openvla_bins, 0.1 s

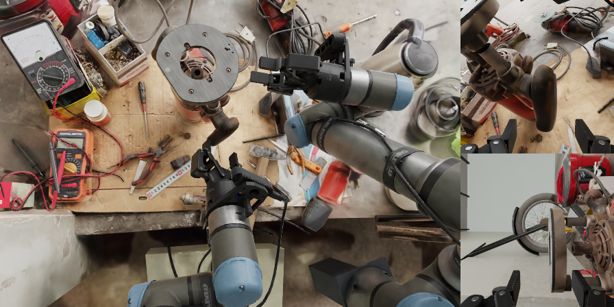R 54 -161 614, -98 -13 -17, -19 15 97, 62. L -23 -6 705, -10 -70 70, 79 37 49, 69. Camera 865, 15 -17 -97

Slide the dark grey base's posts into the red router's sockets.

130 128 127 128 128 128 181 128 130 126 128 128 128 201
